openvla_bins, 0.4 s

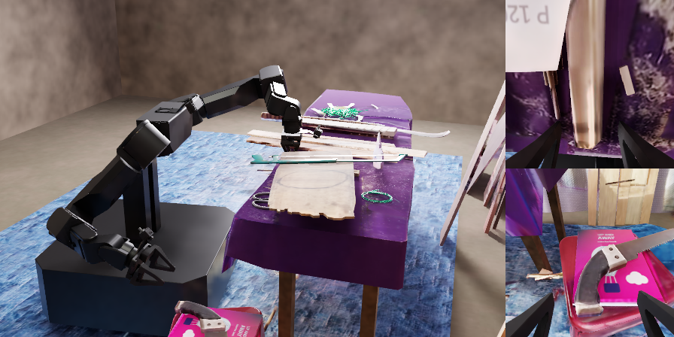R -238 290 1547, 90 43 -10, -25 32 -91, 74. L 137 -46 2017, 0 94 35, -16 34 -93, 52. Base. Camera 661, 0 -94 -34

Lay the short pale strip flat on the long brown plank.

128 128 128 128 128 128 190 129 128 127 127 129 128 0 128 128 128
